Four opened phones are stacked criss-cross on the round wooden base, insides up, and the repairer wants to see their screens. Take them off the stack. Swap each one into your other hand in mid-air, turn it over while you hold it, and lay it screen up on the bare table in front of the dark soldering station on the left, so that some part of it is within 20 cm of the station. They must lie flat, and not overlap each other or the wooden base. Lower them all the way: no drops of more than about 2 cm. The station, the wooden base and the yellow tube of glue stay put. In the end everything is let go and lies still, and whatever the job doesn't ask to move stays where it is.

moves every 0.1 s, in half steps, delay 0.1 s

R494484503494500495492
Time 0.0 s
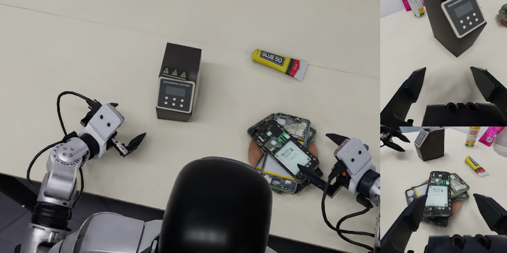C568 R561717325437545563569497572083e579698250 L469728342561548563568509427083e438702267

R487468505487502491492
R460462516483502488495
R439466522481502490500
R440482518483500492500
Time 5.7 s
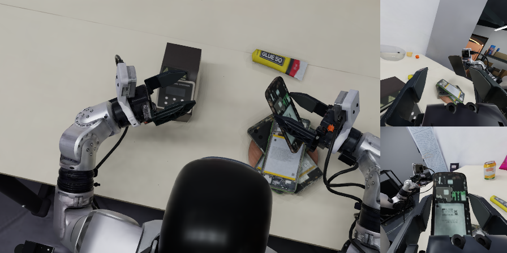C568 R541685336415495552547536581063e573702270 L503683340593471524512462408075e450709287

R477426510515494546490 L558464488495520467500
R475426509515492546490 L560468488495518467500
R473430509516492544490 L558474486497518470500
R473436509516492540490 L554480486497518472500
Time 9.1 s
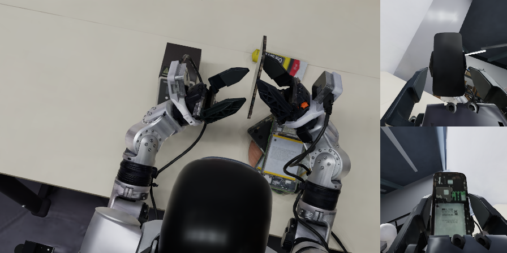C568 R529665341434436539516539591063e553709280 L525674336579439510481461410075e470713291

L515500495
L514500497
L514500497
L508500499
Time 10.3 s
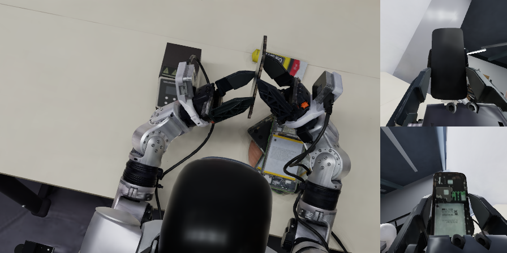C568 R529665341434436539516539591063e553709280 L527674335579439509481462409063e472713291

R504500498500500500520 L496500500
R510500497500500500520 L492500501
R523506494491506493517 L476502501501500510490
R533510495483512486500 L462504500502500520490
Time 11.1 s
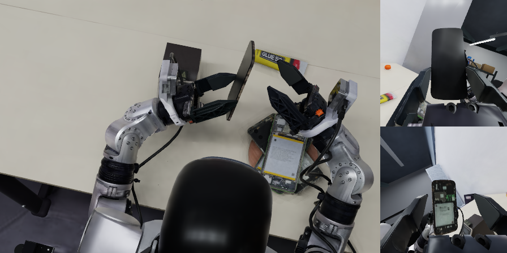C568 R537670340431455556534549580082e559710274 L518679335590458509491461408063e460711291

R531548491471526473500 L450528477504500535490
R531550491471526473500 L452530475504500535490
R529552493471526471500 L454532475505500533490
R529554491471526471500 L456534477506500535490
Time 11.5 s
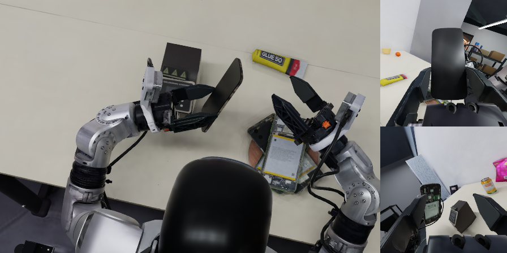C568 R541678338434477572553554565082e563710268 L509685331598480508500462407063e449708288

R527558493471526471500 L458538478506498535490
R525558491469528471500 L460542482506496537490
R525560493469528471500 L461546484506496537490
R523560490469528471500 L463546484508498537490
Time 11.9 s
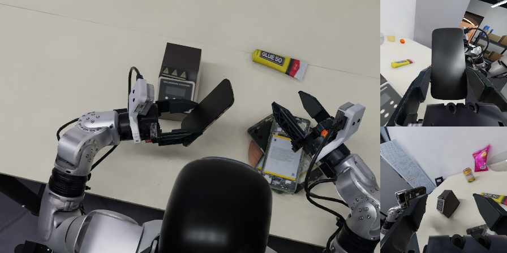C568 R544686337444501583571553547082e564710265 L503693326600501508508466406063e441704284

R525562491469528471500 L465550486508496539490
R523562490469528471500 L465550488508496539490
R521564490469528473500 L469552493508496537490
R519566490467526472500 L468554495508496537490
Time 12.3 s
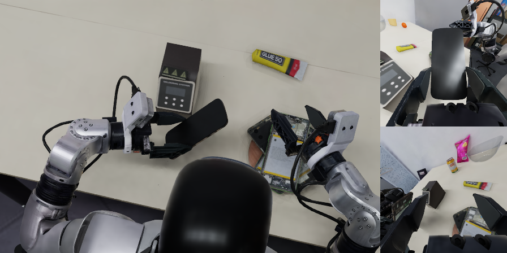C568 R546694336458521588584547529082e564710263 L498702323598521508514470406063e437700281

R517566488467526472500e513494489 L472556497508496539490
R515566488467526470500e515494490 L474558497508496541490
R515562490469526473500 L477560504508496541490
R511562491468526475500 L479562506506496541490
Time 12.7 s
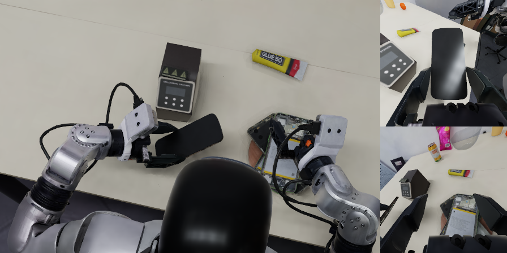C568 R548706334479545586594533506082e565710264 L495713322590543510521479405063e434697279

R515562492469526473500 L481566510506496541490
R515562492469526473500 L483562512506496539490
R513546491478518480500 L485544510505496527490
R511540493480518482500 L487538511503494526490
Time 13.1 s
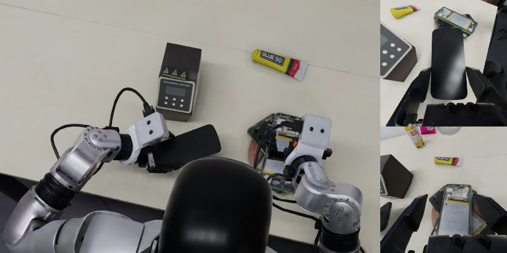C568 R549714334497560580598518490082e563710266 L493723322579561511524486404063e433695281

R515536494482518482500 L487534513503494524490
R515536495480520482500e495500512 L487534513503496526490
R515528494485516486500e503498506 L487524511502496520490
R513524495485516486500 L487520511504496521490
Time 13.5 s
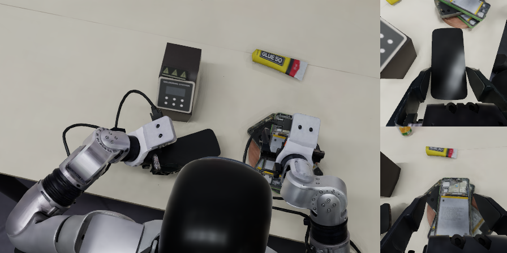C568 R549718333508567574598509482082e562710269 L493728323571569512526490404063e434695284

R513522495484516484500 L487518513504494523490
R515520495484516484500 L487516513504494523490
R513520493489510491500 L487516511503496514490
R507522493492508497500 L487518511501496508490
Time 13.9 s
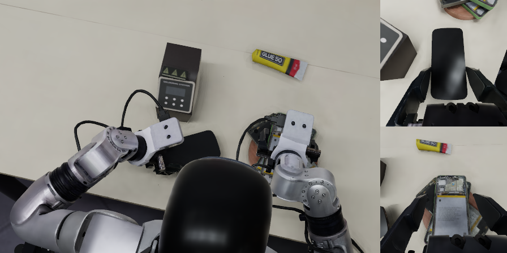C568 R551721333519571568597497475082e564708271 L493730324564576513527494404063e435695287

R500522496498506504500 L488516515504496504490
R510516497498506500500 L488510515504494502490
R514508497500506496500 L491502513504496500490
R514504499500506496500 L491500511
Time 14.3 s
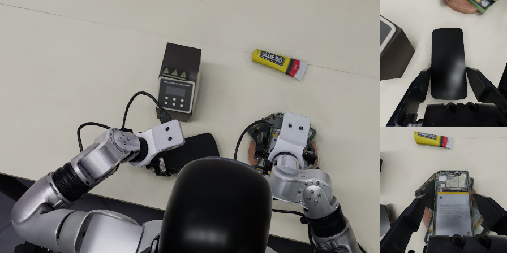C568 R549723333517572567597500476082e566707271 L493733324563577513527494404063e435695288

R514502499500506496500 L491498513
R512502499 L489500511502494502490
R512502499 L489498511502496502490
R512502499 L491498509
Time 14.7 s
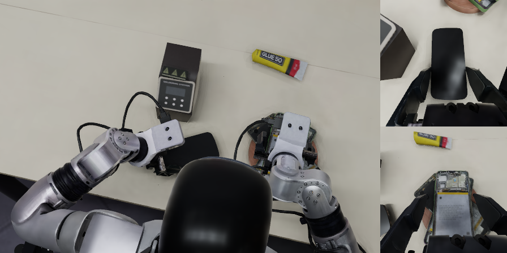C568 R549723333517572567597499476082e566708271 L492733324563576513527494404063e435695287

R510502499 L493500507
R506500499 L496498504
hold
hold
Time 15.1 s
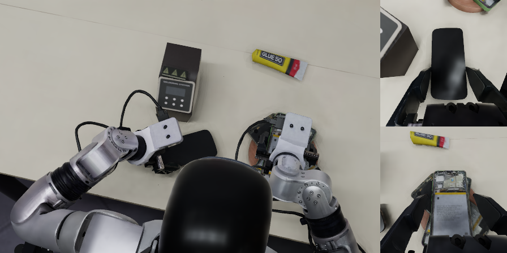C568 R550723333519572567596499474082e566708270 L491732326562577515529495404063e435695287

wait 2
R500504500500500502500 L500510498
R500508500502500504500 L502520498
R500508500 L502520500
R500510502 L502518500
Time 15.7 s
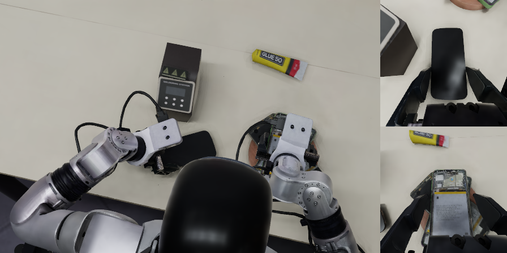C568 R551725332518572567596500473082e566708269 L491734325562577514528495404063e435695287

R500510502 L502518500
R500514502 L502518500
R498516500 L502512502
R498518500 L500508500
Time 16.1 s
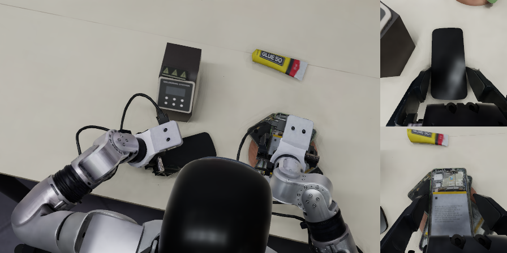C568 R551726333519572567596500473082e566708268 L491736326563577515528496404063e435696286

R498514500 L500506498
R498508502 L500506498500498502514
R496502502 L500506498500498502512
R496502500 L500504498498498502511
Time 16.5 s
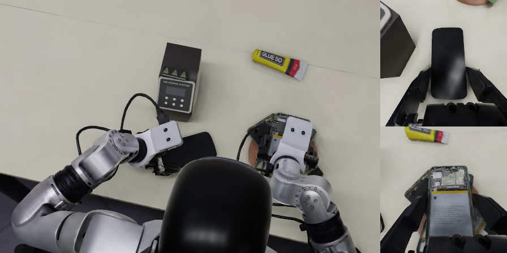C568 R551728333519572567596500473082e565709267 L491737326562577515528496404074e435696286

R496500500
R494500499
hold
hold
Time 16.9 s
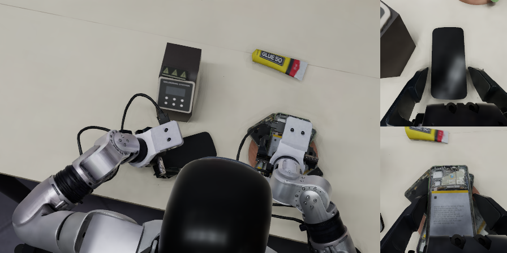C568 R551728333518572567596500473082e565709267 L491737326562577515529496404074e436696287

hold
hold
hold
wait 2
R500500502500498500460 L498492498
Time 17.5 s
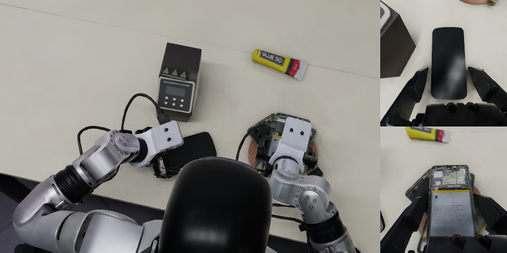C568 R551728333518572567596500473082e565709267 L492737326562577515529496404074e436696287

R502500500500498500460 L498480498
R502500500500500500460 L499470494499500490500
R502500500500500500460 L501462494502502480500
R502490500500500500460 L503448492503502468508
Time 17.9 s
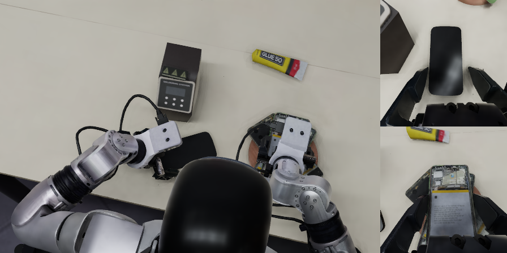C568 R551728333518572567597500474076e566709268 L490735323564576513530491405074e435696285

R502482500 L505434492504504464508
R500468502509494507490 L505424494504504460505
R498458502516488516490 L506420499504504460500
R498446504524482523490 L508418503504504460500
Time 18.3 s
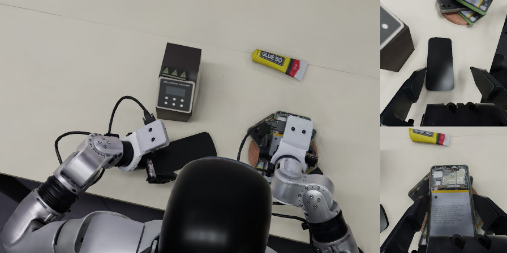C568 R551724333514570570597504477076e567708267 L491726321578562511527484405081e433695279

R493440505527478527490 L508420505502502460500
R491434505531476529490 L507424507500502462500
R489434507531476529490 L507424509500502462500
R489432507531476529490 L509426513500502462500
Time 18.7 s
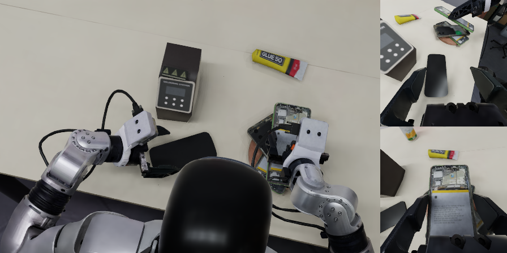C568 R550715333493558581597521493076e572705261 L492715321589544510522476405081e433696277

R491432509531478531490 L510426515500502460500
R491432509533478532490 L512428517500502460500
R491430509533478530490 L512428519500502462500
R495430510533478528490 L514430522500502462500
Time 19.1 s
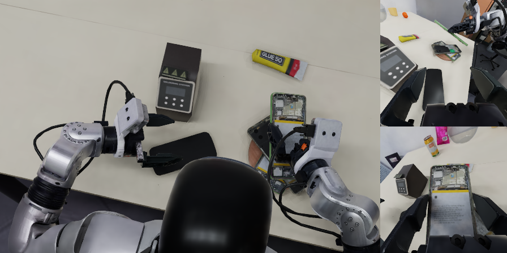C568 R547705334471540587591539513076e574704257 L495704324597523509515470406081e435698279

R497432510531480527490 L516432522498502462500
R497436510529480529490 L518436522496502461500
R495436512531480529490 L518438524496502461500
R493438511531480529490 L522440524496500463500
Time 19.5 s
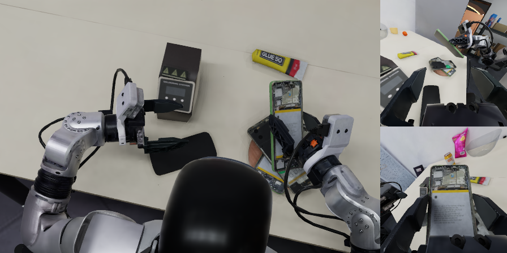C568 R545694335453519586580549533076e574704256 L499694328600501507507465406081e439701284

R491436511531480529490 L524442525498500464500
R489436511531478529490 L528444523498502464500
R487436511531478529490 L530446525498502462500
R485438510531478529490 L534448524498502462500
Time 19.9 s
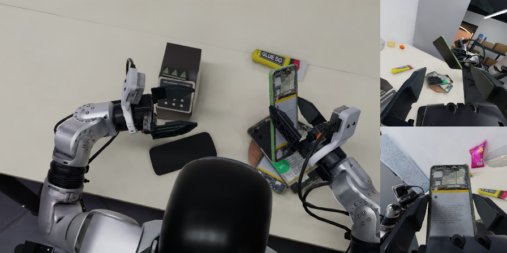C568 R542684337440495580566554552076e572705259 L504685332598481507499462408081e445705289

R481442510529478529490 L536450524498500462500
R479444510529478529490 L542454519498502464500
R477446510531476529490 L544458517498502464500
R473452509529478527490 L545466509498502464500
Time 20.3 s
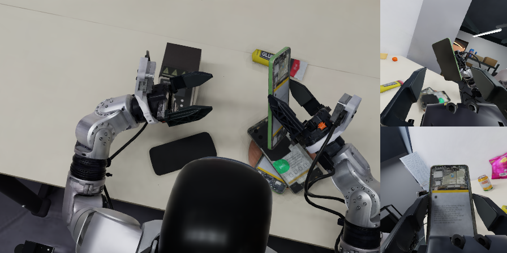C568 R537674339433470568547553570076e569707266 L512678336592460507490460409081e454709292

R475458509526480525490 L542474504499500468500
R479470506520484518490 L532482501503498476500
R481476506516486516490 L522486500504498482500
R481482504517488514490 L516488500504500484500
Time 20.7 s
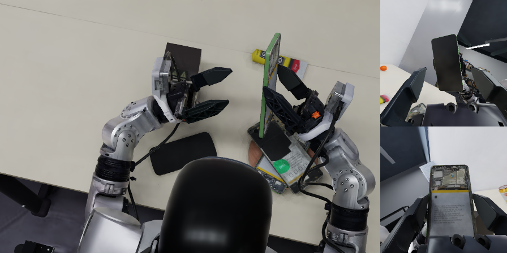C568 R533669340431454556533549581076e565708271 L518676337584447509484459410081e462712292

R481484504515490514490 L512486497503500486500
R484486502513492511490 L511486495505500488500
R486488501511492509490 L509486495505500488500
R486488501515490512490 L513490495505500492500
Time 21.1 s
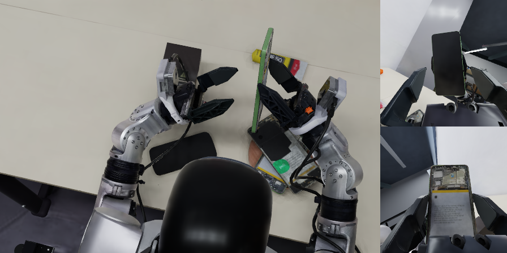C568 R530667341432446549525545586076e562708275 L520676336581441509481460410081e465713291

R486490501517488514490 L515490494505500494500
R486492501517488514490 L517490494506500499500
R492494499511492507490 L511488495
R494496499506496503490 L507488495
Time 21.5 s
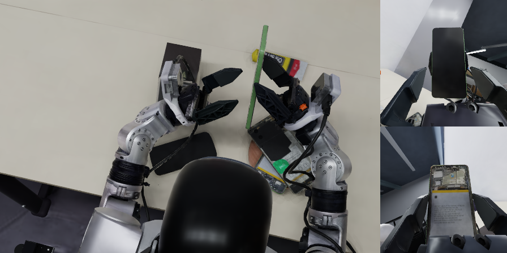C568 R528666341433437540517540590076e559708277 L521676336580441509481460410081e466713291

R496494498 L504488496
R496494498 L503488494504500496500
R498494498 L503488494504500496500
R498492498 L502486496504500496500
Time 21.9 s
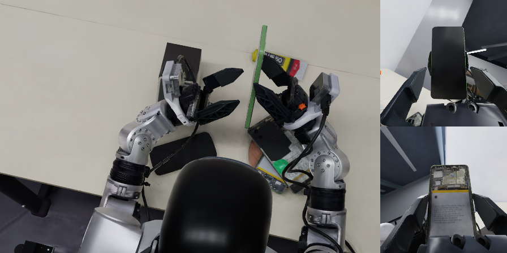C568 R528666341433437540516540590076e559708277 L522676336580441509481460410081e466713291

R498494498 L502488496
L500492496
L500496498
hold
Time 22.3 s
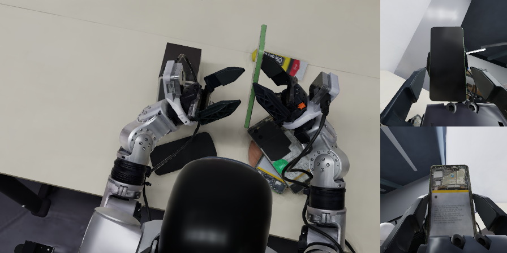C568 R528666341433437539516539590076e559708278 L522675336580440508481462410081e467713291

hold
hold
L506502501499500494500
L510506501497498490500
L516506502499498494500
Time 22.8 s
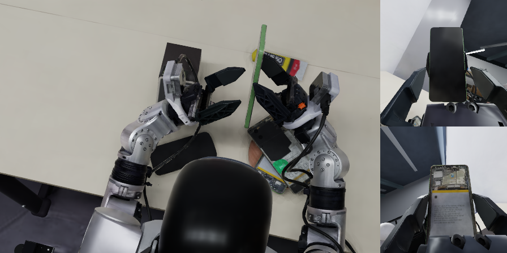C568 R528666341433437539516539591076e559708278 L523674336576436509478462410081e468713291

L518508500
L514506499
L514504499
L516504500
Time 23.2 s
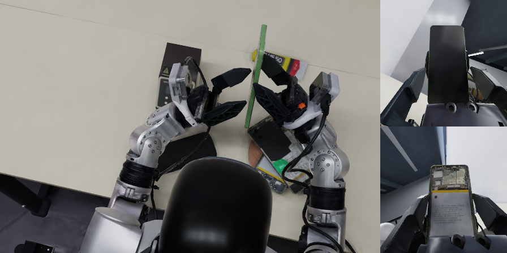C568 R528666341433437539516539591076e559708278 L525674335576436509479462410081e470714290

L518504498
L514504499
L508504501
L506504501
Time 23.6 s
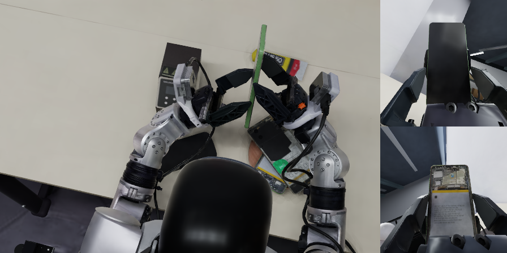C568 R528666341433437539516539591076e559708278 L527674335576436509479462410081e471714290

L504504500
L504504500
hold
hold
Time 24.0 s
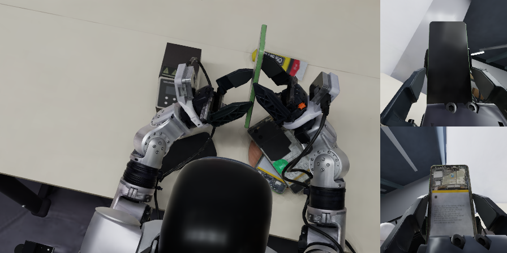C568 R528666341433437539516539591076e559708278 L527675335577437509479462410081e471714291

hold
hold
L500500500500500500460
L500500500500500500460
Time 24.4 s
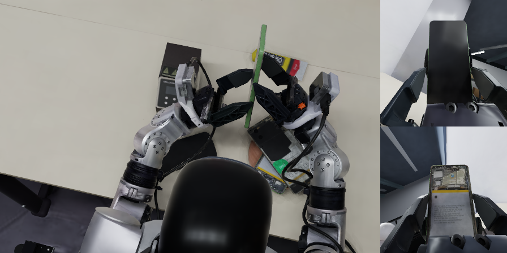C568 R528666341433437539516539591076e559708278 L527675335577437509479462410076e471714291

L500500502498500500460
L500500500498500500460
L500500500500500500460
R506500499500500500514 L496502502
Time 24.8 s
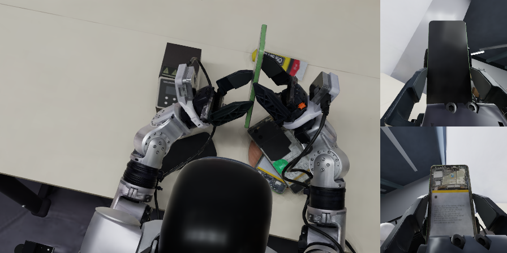C568 R528666341433437539516539591076e560708278 L527675335577437509479462410076e471714290

R512500497500500500507 L492502503
R525504495497502492506 L472506501495494510490
R533510495492504483500 L452506501492488517490
R539522492489506473500 L432508495489482527490
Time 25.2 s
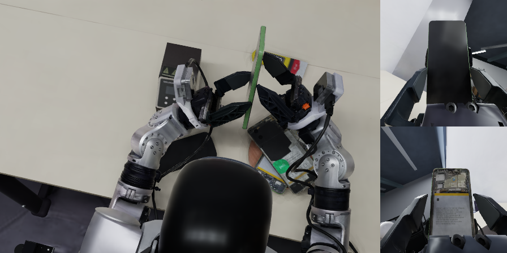C568 R531665340430440539518538591082e563707276 L524678336581443515487457411076e467714288

R541538494483508468500 L428502480489484527490
R539548494481510466500 L426508474489482531490
R535550494481510468500 L427510472489482531490
R529554495483510466500 L427512470491482531490
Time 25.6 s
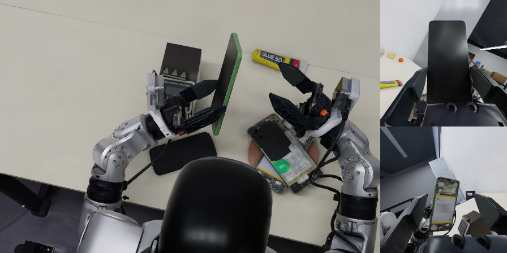C568 R537671338421458546529540587082e571704272 L512682333588464529507448415076e455713281

R526560497484512464500 L427514470489480531490
R526562497484512464500 L429516468489480531490
R525564495482512464500 L431518469491480531490
R524562497482512464500 L433522471491480531490
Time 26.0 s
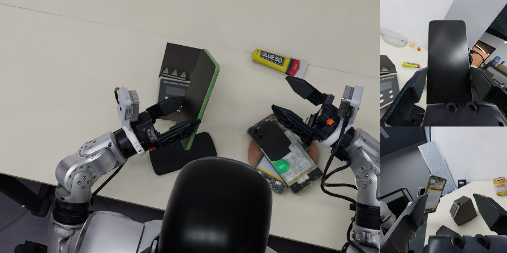C568 R540680337417479552541539582082e576701268 L499688328589487543529445422076e445708271

R524564497482514462500 L432524473490480533490
R523566496484514462500 L432528473488480535490
R521568496484514462500 L432528473488480535490
R521568496484514462500 L434532475488480533490
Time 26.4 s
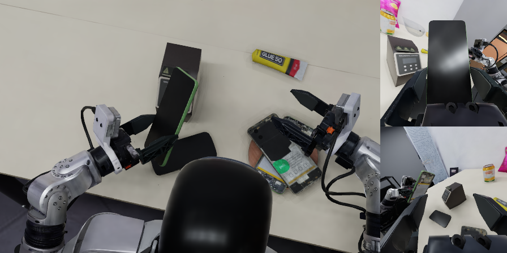C568 R542689335417501556553536577082e579698264 L488695323584511554551447432076e439701260

R523568496482514462500 L434536477490480535490
R523568496482514462500 L436540481490478535490
R524568499482514460500 L435546483490478537490
R523568496482514460500 L437552485488478539490
